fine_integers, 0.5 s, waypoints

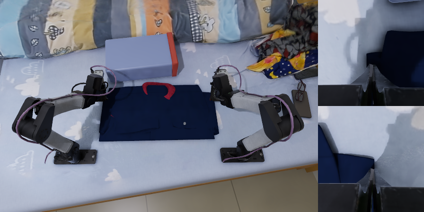R 326 -305 32, 69 -2 -72, -4 -100 -1, 0. L 333 297 29, 68 -1 -73, 0 -100 2, 0. Camera -209 -21 983, 44 1 -90, -1 -100 -2
32582,-30516,3178,29125,-589,11634,0,33304,29738,2939,29122,146,11434,0

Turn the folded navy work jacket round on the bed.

31631,-30728,5973,28605,-491,12800,0,32371,30134,5783,28679,91,12776,0
